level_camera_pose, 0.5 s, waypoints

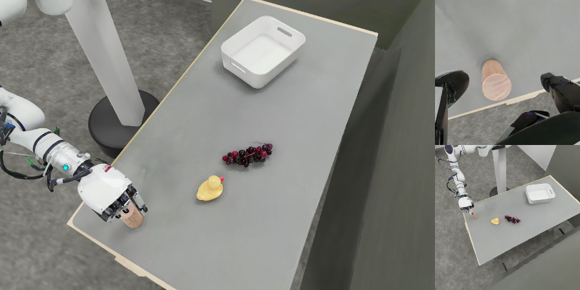R -220 679 235, 22 97 -5, 75 -20 -63, 82, tips 18 15 151, 19 124 159, -2 74 89, -21 74 81, -41 76 77. Camera 816, 0 86 50, 100 0 0
R445670309522597495575480437082t500500500i500500500m500500500r500500500l500500500

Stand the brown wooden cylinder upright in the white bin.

R440670305514598489576482437079
